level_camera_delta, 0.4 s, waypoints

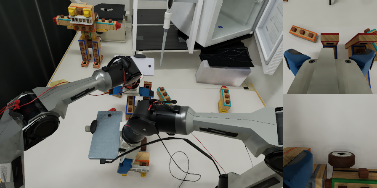R -34 631 262, -25 97 4, 4 -4 100, 51. L -11 620 548, 3 83 56, 100 0 -4, 29. Camera 705, 4 75 66, 100 -5 0

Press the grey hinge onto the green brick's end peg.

R502501507501500500460 L500500500500500500471
